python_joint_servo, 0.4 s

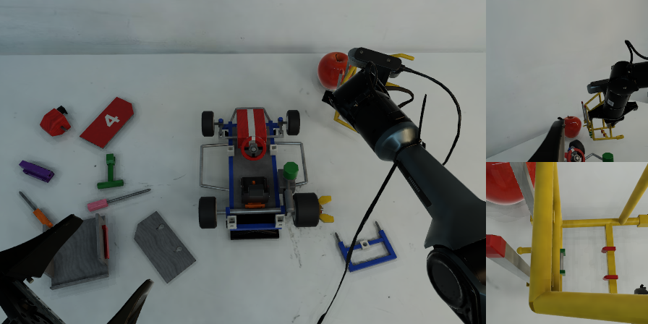R joints 18 136 -122 -34 61 57, 567 -212 101, 50 -34 -80, -49 -87 6, 7. L joints -10 36 -19 52 -36 -47, 217 150 327, 77 -62 15, -62 -78 -10, 88. Camera 97 23 684, 53 0 -85, -1 -100 0
right.servo_j([0.320, 2.367, -2.135, -0.587, 1.059, 0.999])
right.gripper.move(0.007)
left.servo_j([-0.171, 0.632, -0.326, 0.914, -0.635, -0.823])
left.gripper.move(0.088)

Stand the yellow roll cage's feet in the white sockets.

right.servo_j([0.326, 2.289, -2.241, -0.393, 1.072, 0.726])
right.gripper.move(0.000)
left.gripper.move(0.089)
